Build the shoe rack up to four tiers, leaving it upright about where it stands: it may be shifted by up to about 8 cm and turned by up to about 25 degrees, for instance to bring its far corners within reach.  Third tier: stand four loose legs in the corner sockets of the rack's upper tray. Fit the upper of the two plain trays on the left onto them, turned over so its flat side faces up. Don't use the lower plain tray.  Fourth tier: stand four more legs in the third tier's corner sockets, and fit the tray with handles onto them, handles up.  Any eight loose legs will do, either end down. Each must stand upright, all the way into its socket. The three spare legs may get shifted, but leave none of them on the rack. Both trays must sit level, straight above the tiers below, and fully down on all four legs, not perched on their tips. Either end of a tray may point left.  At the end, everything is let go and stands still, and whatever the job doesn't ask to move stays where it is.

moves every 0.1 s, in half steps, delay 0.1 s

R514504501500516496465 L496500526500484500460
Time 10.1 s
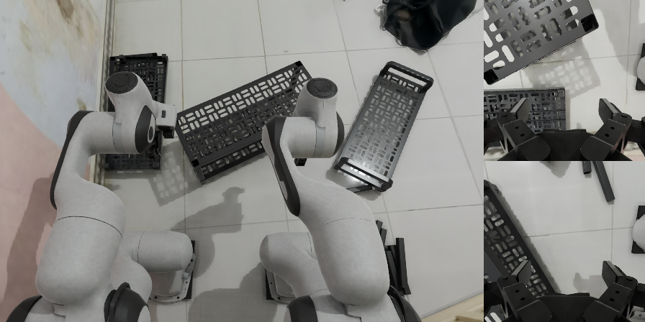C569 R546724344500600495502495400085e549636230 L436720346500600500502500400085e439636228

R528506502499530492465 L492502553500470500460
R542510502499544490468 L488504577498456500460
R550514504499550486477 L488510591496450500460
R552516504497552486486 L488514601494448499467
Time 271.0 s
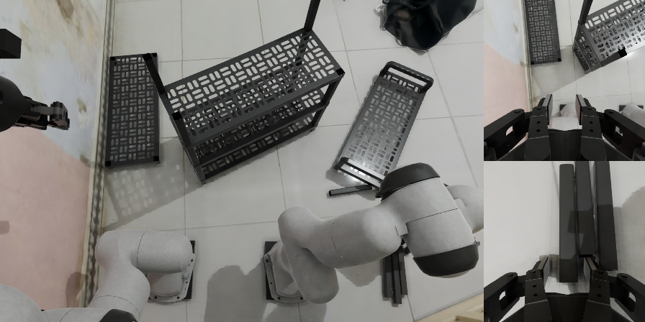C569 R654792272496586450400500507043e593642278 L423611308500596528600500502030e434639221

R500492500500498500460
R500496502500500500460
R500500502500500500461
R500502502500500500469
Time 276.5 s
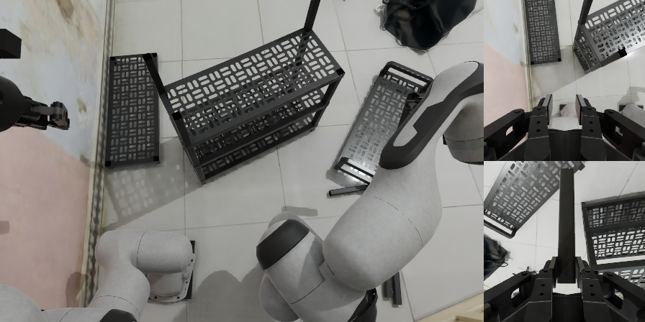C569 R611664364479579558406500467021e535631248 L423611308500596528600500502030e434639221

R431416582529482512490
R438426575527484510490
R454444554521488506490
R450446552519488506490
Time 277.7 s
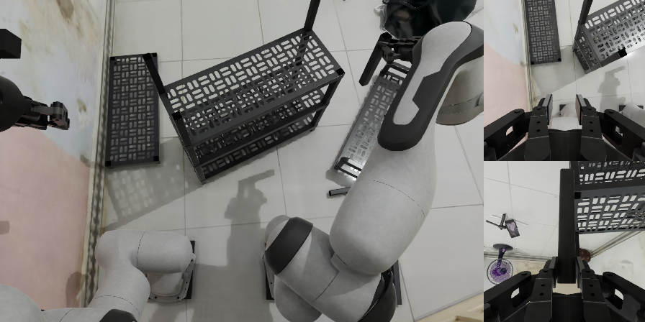C569 R589648391464559572410498457021e539630252 L423611308500596528600500502030e434639221

R438466551518490504490
R440470547518490504490
R450490532514492501490
R465506519510492499490
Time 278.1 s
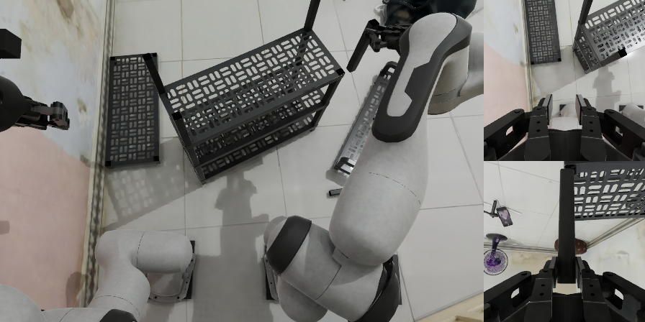C569 R582648399460553575411498454021e540629253 L423611308500596528600500502030e434639221

R476516506508494499490
R482518499508494499490
R482510496508496499490
R481504494508496499490
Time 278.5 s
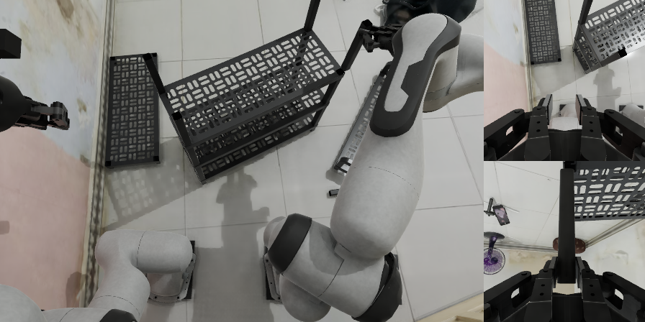C569 R582652400460553575411498454021e541629254 L423611308500596528600500502030e434639221

R481500494508496499490
R481500492508496499490
R481500492508496499490
R481502492508496497490
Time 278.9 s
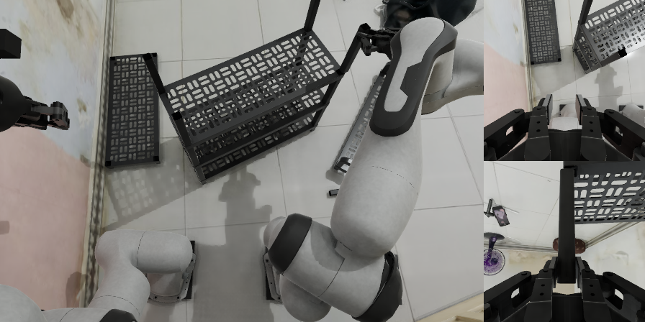C569 R582655401460552575411498454021e541629254 L423611308500596528600500502030e434639221

R481498492508496497490
R481492492508496497490
R479486492508496499490
R479486490506496500490
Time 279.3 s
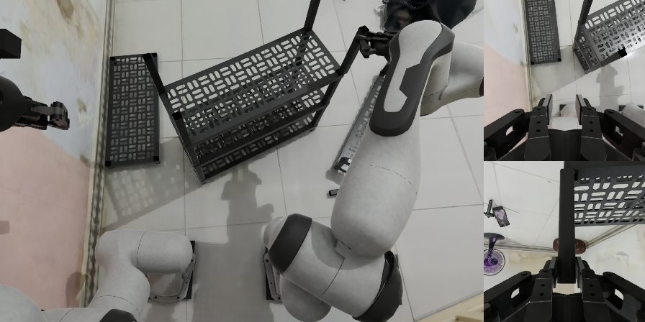C569 R582656401460552575411498454021e541629254 L423611308500596528600500502030e434639221

R479486490506496500490
R483486489506496500490
R487486489
R493490489
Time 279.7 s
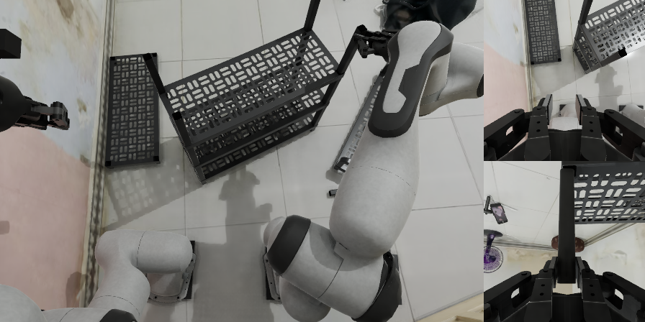C569 R580655400459550576412500452021e540629253 L423611308500596528600500502030e434639221

R497496492
R500500496
hold
hold
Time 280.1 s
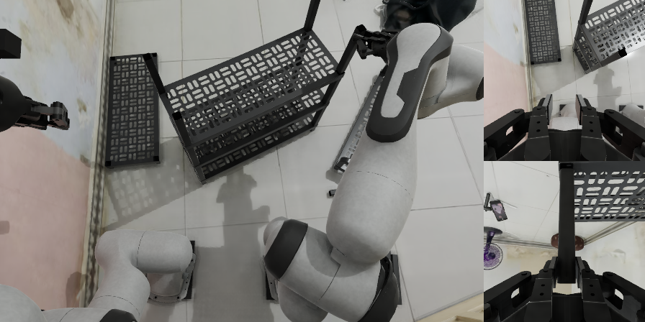C569 R579654399459550576412500452021e539630252 L423611308500596528600500502030e434639221

hold
hold
hold
hold
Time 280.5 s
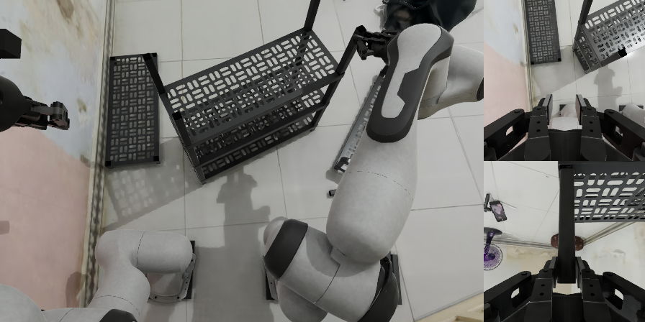C569 R579655399458550576412500452021e539630252 L423611308500596528600500502030e434639221

hold
R500500504
R502504506
R505508508
R503508508
R502506506
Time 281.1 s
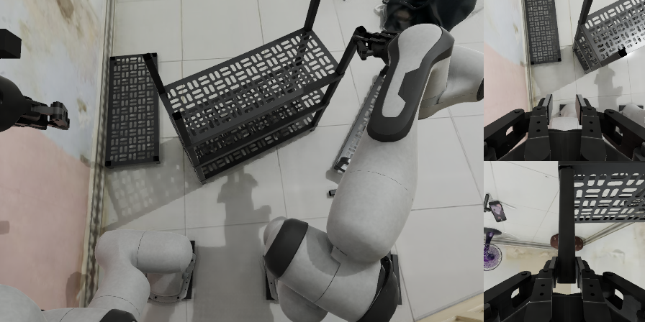C569 R579656399458550576413500452021e540629252 L423611308500596528600500502030e434639221

R502504506
R502500504
R502502504
R502502504
R502508504
R502512502
R500520502
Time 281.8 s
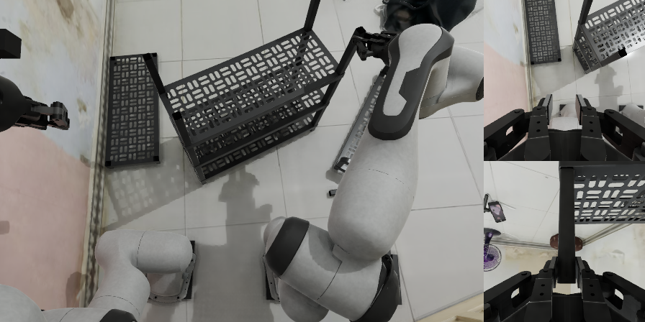C569 R579656400458550576413500451021e540629253 L423611308500596528600500502030e434639221

R500524500
R500522500
R500522500
R500524500
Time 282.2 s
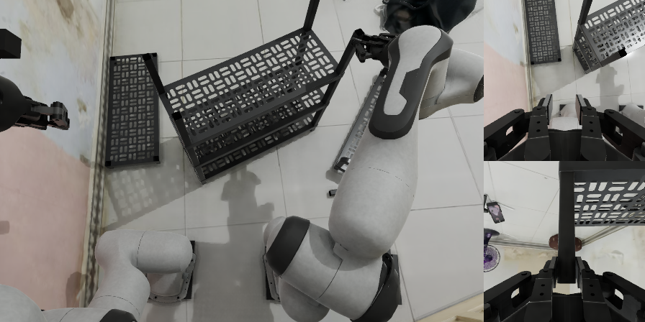C569 R579659400457550575413499451021e540629253 L423611308500596528600500502030e434639221

R502522500
R500520502
R500520502
R500516502
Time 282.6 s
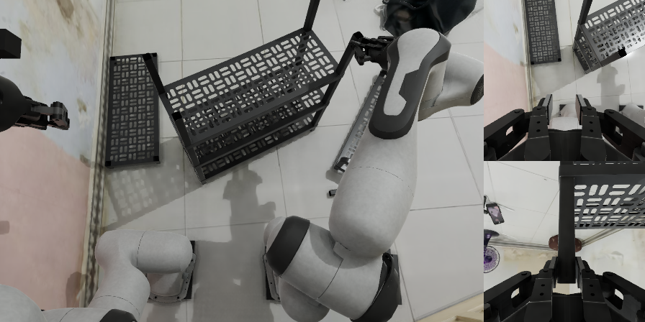C569 R579661400457550575413499451021e540629253 L423611308500596528600500502030e434639221

R500512502
R500512500
R500512500
R500512500
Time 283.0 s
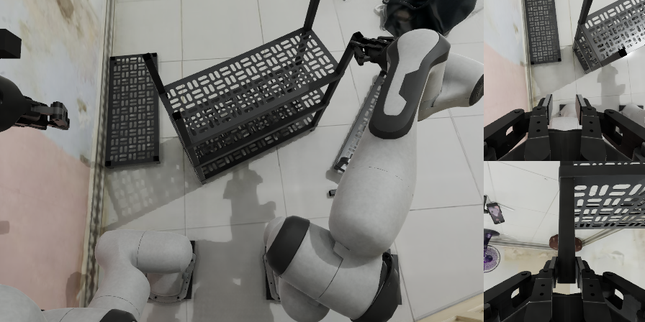C569 R580661400457549576413500451021e540629253 L423611308500596528600500502030e434639221

R500512498
R498512498
R498512496
R498512496
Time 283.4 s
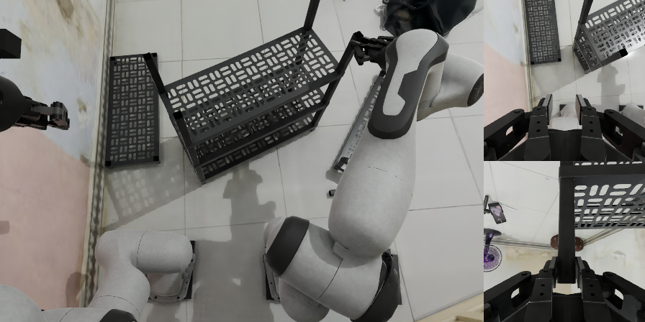C569 R580661400458549576412500452021e540629253 L423611308500596528600500502030e434639221

R498512496
R498512496
R500506498
R500500500
R500500500500500500529
R500500500500500500529
R500500500500500500529
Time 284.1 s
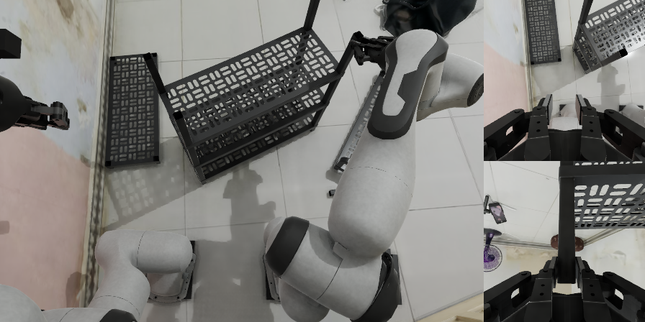C569 R580661400458549576412500452029e540629253 L423611308500596528600500502030e434639221

R500496500500500500521
R500490502502500500513
R500488502502500500505
R500488502
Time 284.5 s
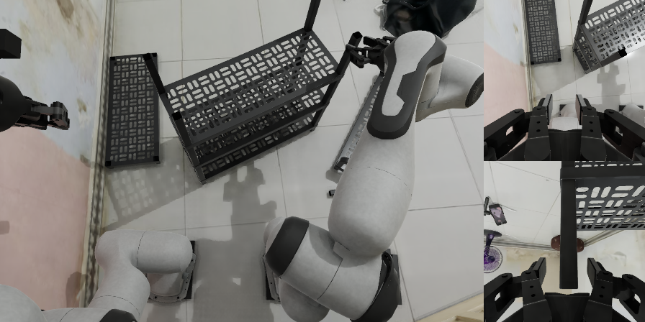C569 R580662400458550576412500452050e540629253 L423611308500596528600500502030e434639221

R500490500
R500490500
R500492500
R500494498
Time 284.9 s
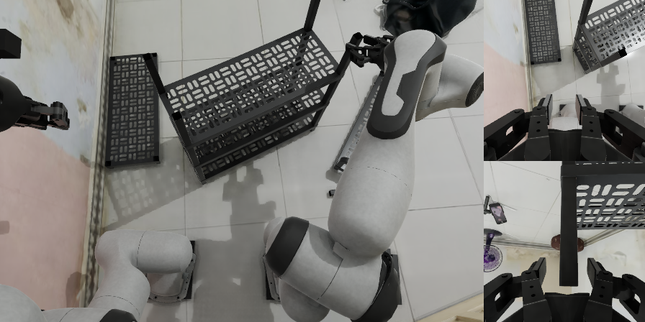C569 R580661400459549576412501452050e540629253 L423611308500596528600500502030e434639221

hold
hold
R517468466
R533438437
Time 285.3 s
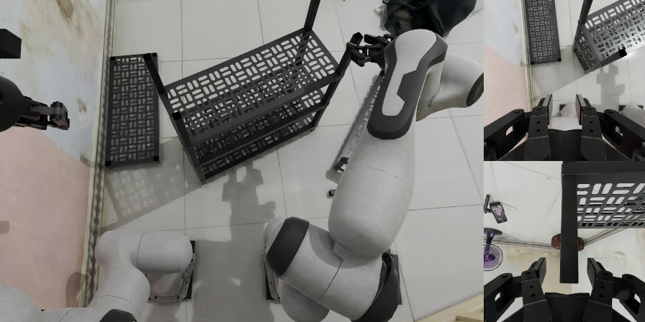C569 R580660400459549577412501452050e540630252 L423611308500596528600500502030e434639221

R549448418
R561470409
R552498423494500500500
R545538438486496497500
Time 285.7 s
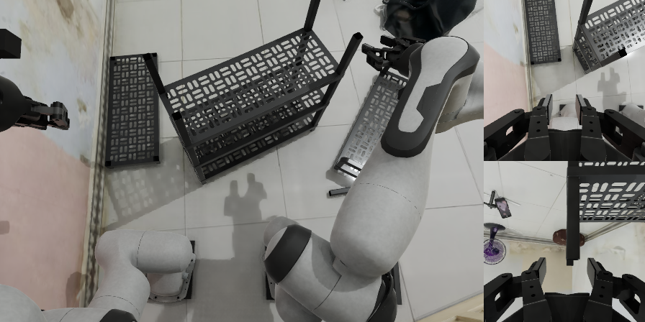C569 R590652388459547578412501453050e539630248 L423611308500596528600500502030e434639221

R540568447481492492500
R540588449477490488500
R531572463481492492500
R531574463475488486500
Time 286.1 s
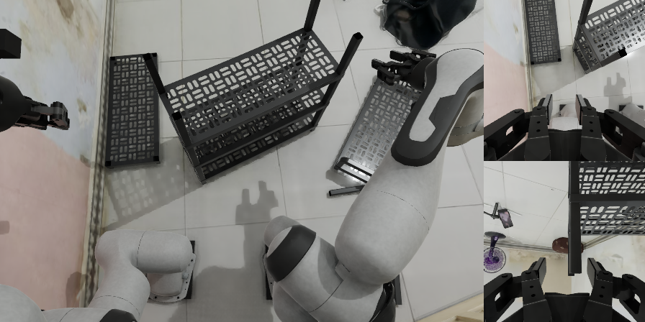C569 R595659382459553574413501451050e539630248 L423611308500596528600500502030e434639221

R533580461466486481500
R537586457458482475500
R543584458455480472500
R545582462453480470500
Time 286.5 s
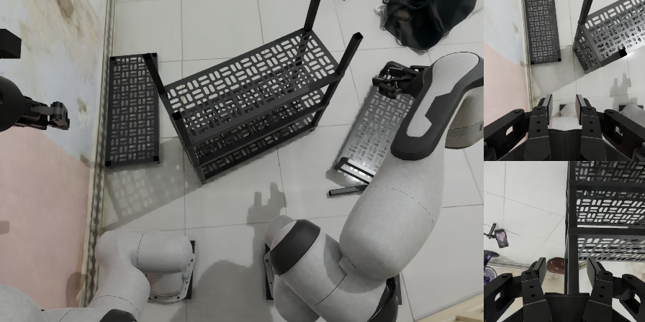C569 R599671376461569561417501445050e541630250 L423611308500596528600500502030e434639221

R543582464453480470500
R541584464453480468500
R539584465453480468500
R539582463453480468500
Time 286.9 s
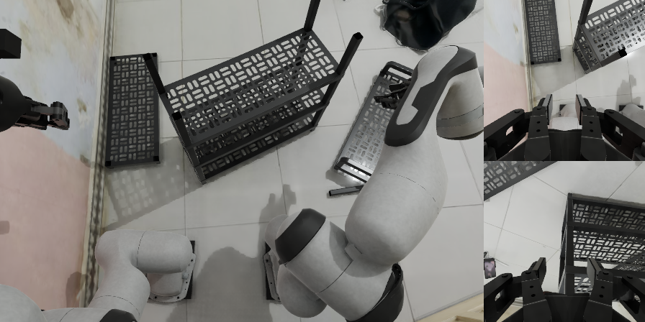C569 R604683371469585542422502437050e543629255 L423611308500596528600500502030e434639221

R539582461455482468500
R539580459455482466500
R539580459457482463500
R537582459459484463500
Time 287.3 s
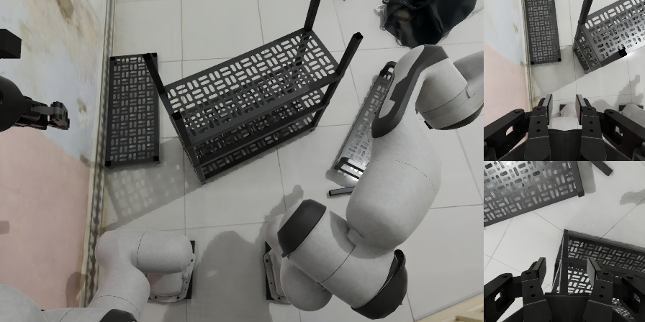C569 R608694366482596520429502429050e544628259 L423611308500596528600500502030e434639221

R537584459461484461500
R535586457460486459500
R535588457462486459500
R533588457464488457500
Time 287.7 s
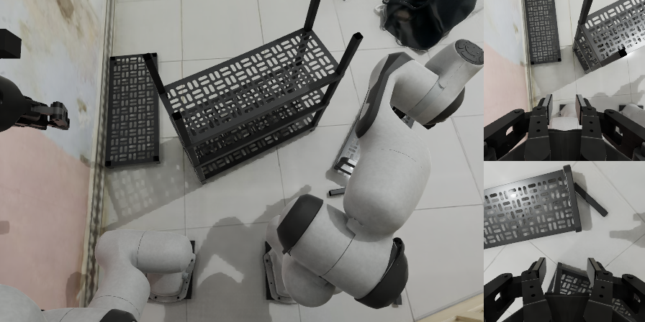C569 R613706360500600501437500423050e544628262 L423611308500596528600500502030e434639221

R533588457466486457500
R533588457466486457500
R531588457468486454500
R531590457470486454500
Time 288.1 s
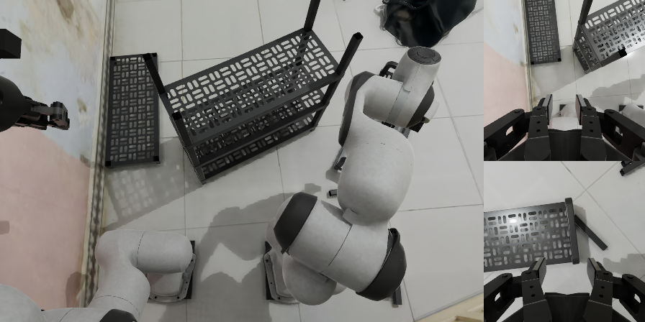C569 R617718355521597485444500417050e543628264 L423611308500596528600500502030e434639221

R529590457472486454500
R523566466479490468500
R522560470484492471500
R524550474486494473500
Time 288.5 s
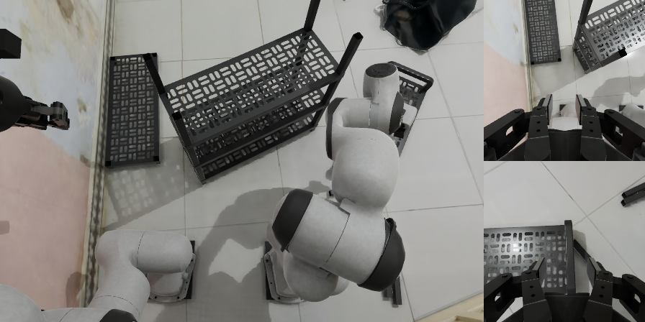C569 R619729350539589476450499414050e543628266 L423611308500596528600500502030e434639221

R524548476488494475500
R518542480490496479500
R519536484493498487500
R519530486495498490500
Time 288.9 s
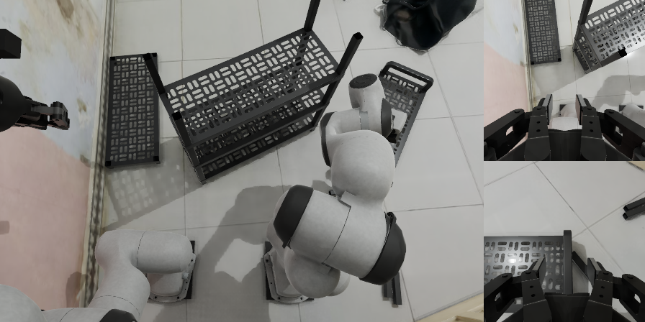C569 R621735347548583473452499412050e544628268 L423611308500596528600500502030e434639221

R521526488497500492500
R519524490500500494500
R517524491500500494500
R517522491498500494500
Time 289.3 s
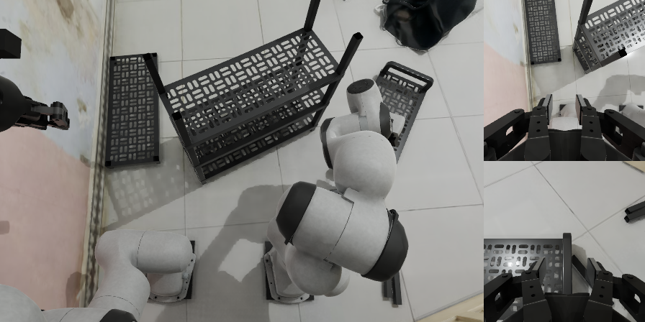C569 R623738346550582473453499412050e545628270 L423611308500596528600500502030e434639221

R517522491498500494500
R513520493
R512516495
R510510497
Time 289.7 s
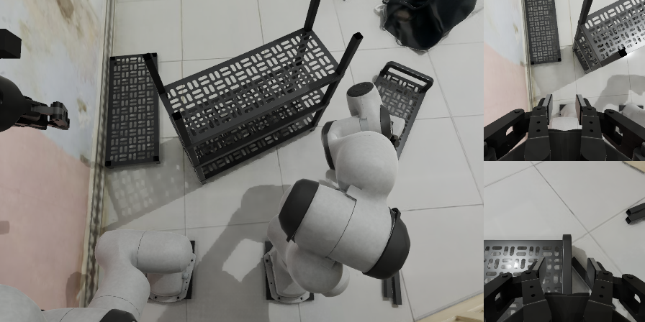C569 R624740345550582472453499412050e546628271 L423611308500596528600500502030e434639221

R508508497
R508506497
R506506498
R504506498
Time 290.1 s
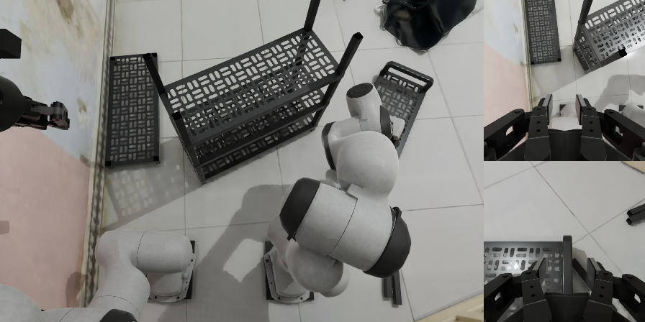C569 R625741345551581472453500412050e547628271 L423611308500596528600500502030e434639221

hold
hold
hold
hold
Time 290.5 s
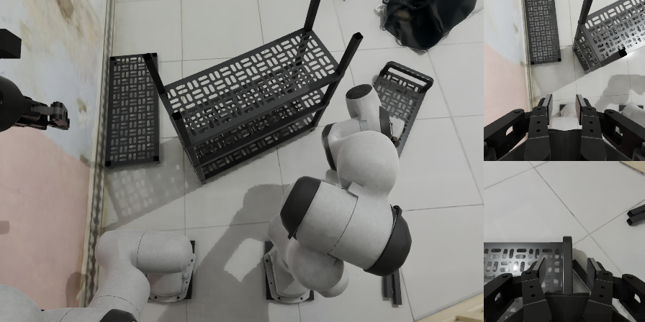C569 R625741345552581472453500412050e547628272 L423611308500596528600500502030e434639221

hold
R500528500
R500558498
R500576498
R498592496
R500598498
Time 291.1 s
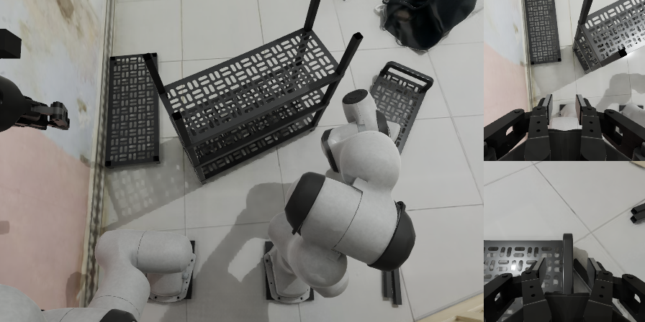C569 R625749344553580472453500412050e551629275 L423611308500596528600500502030e434639221

R500592500
R500584502
R502572504
R502558504
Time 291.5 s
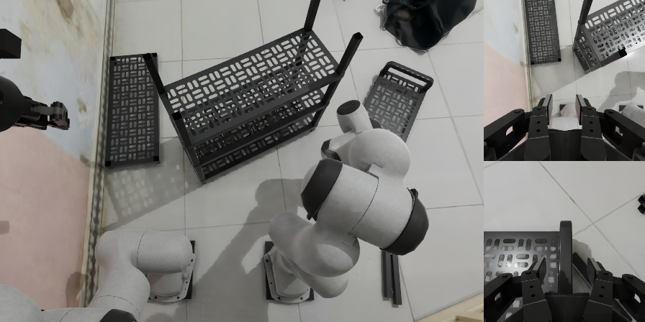C569 R625762344552581472453500412050e558631282 L423611308500596528600500502030e434639221

R504546506
R507528507
R509522509
R509518509
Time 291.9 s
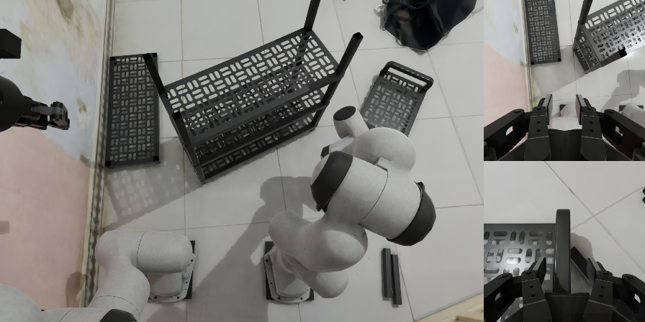C569 R624768343552581472453500412050e562632285 L423611308500596528600500502030e434639221

R509520509
R509522509
R509522507
R511522507
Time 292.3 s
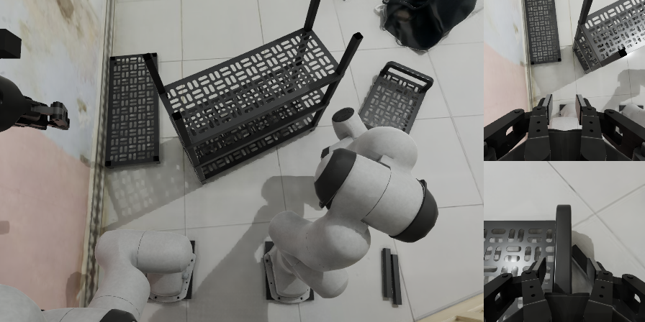C569 R624771343552581472453500412050e564633287 L423611308500596528600500502030e434639221

R511518507
R511512507
R511506507
R511502507
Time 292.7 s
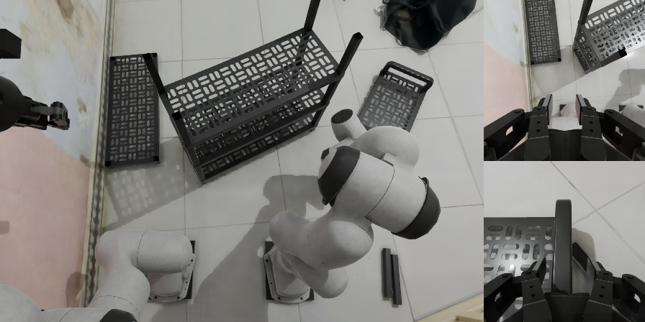C569 R624773344552581472453500412050e566634288 L423611308500596528600500502030e434639221

R511502507
R510502505500500500460
R508502503500500500460
R504502502500500500460
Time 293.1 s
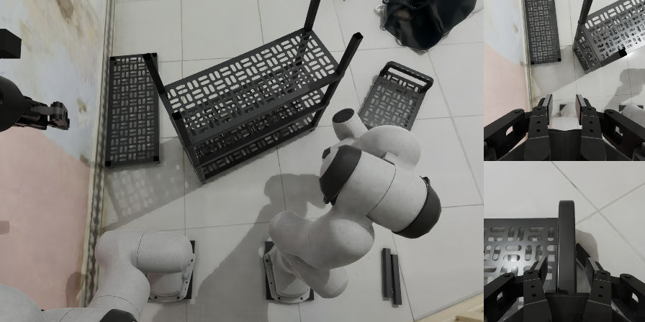C569 R625773344552581472453500412038e567634288 L423611308500596528600500502030e434639221

R500500502500500500462
R496500500500500500470
R496498500500500500479
R496498500500500500479
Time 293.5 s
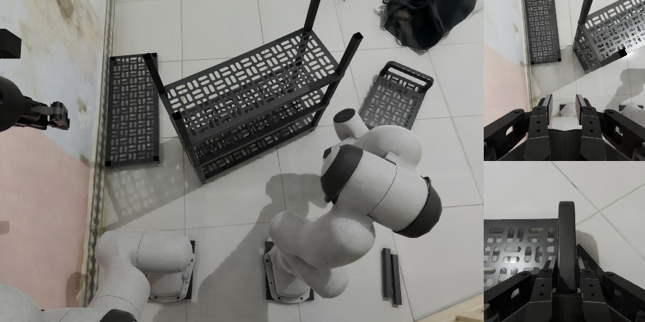C569 R626774344552581472453500412021e567634289 L423611308500596528600500502030e434639221

R496498500500500500479
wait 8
R500452498
R500404498
R502360498
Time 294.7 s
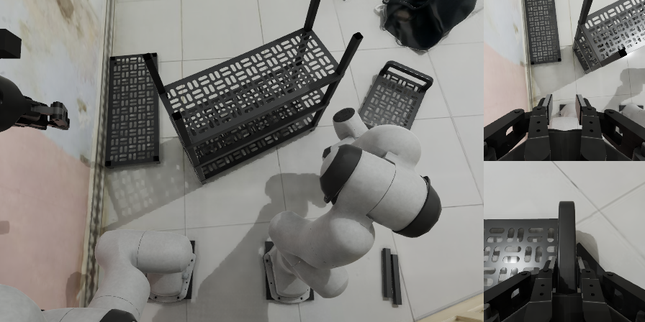C569 R625772345550582472452499412021e564633287 L423611308500596528600500502030e434639221

R505326494
R505356492499498492490
R503352490501498492490
R499352486500498494490
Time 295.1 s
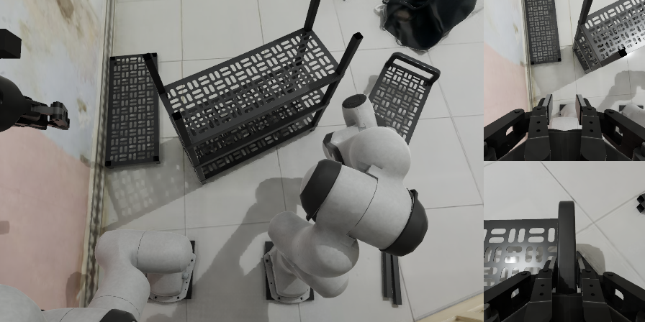C569 R626752346550582472452499412021e554630278 L423611308500596528600500502030e434639221

R499340484
R501324488
R503314492501500494490
R505360494501500494490
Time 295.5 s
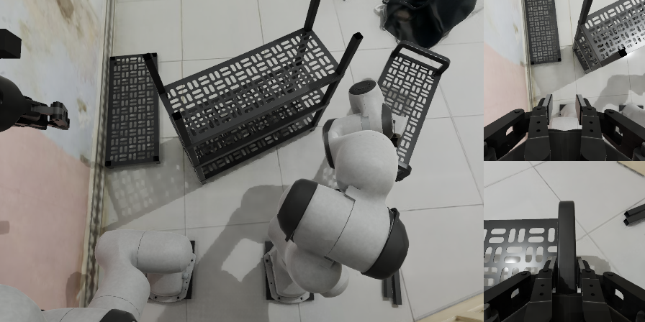C569 R625732345550582471453498412021e544628268 L423611308500596528600500502030e434639221

R505362494
R506362496
R506346500
R501332516
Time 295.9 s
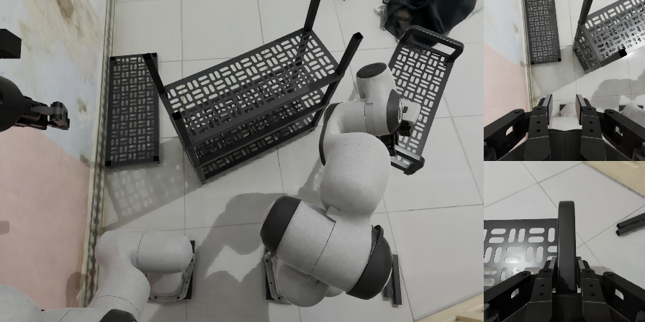C569 R625714345551581471453498412021e537629262 L423611308500596528600500502030e434639221

R499326530
R494328545
R491332555
R489336561
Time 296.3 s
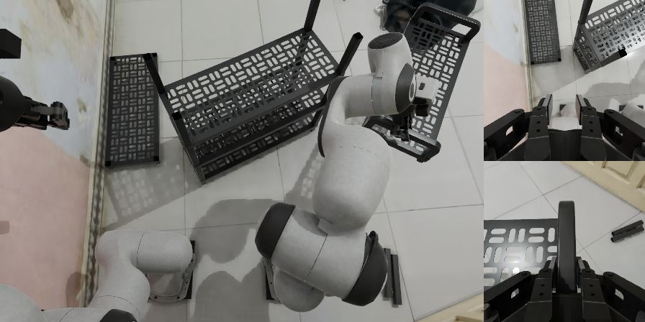C569 R623691350552581472454500411021e536629261 L423611308500596528600500502030e434639221

R488342569
R490346573
R492346575
R494352573500496502490
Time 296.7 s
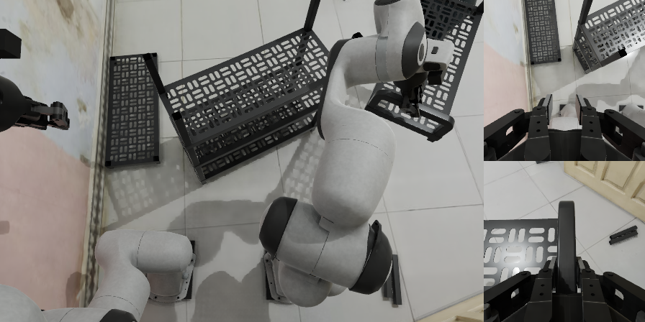C569 R619669358553580473454500411021e539629265 L423611308500596528600500502030e434639221

R498356570500490502490
R501366564500476500490
R503374558500466498490
R502382552500458498490
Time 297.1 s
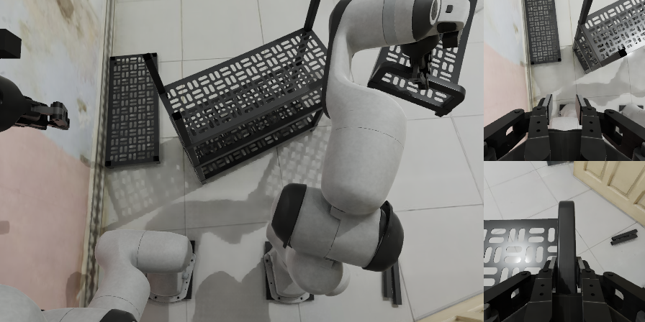C569 R616651367554582479464500407021e543629271 L423611308500596528600500502030e434639221

R500386546500454496490
R500388544502450496490
R500388546502448496490
R498398548504448496490
